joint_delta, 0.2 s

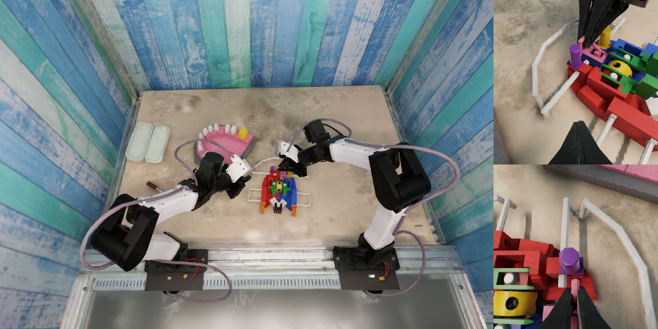R joints 24 103 59 -20 -39 -50, 310 -50 58, 5 71 -70, 99 -10 -4, 5. L joints -31 76 26 12 25 18, 256 69 86, 40 -73 -55, -87 -49 1, 0. Camera -176 59 924, 50 1 -86, -1 -100 -2

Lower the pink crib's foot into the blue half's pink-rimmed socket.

R496506508512519497495
